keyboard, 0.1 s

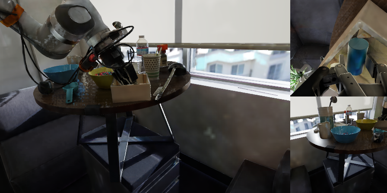R -52 208 572, 47 88 -8, -51 35 79, 41. Camera 235, -2 38 92, 100 6 0

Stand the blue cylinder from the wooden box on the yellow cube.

> f1
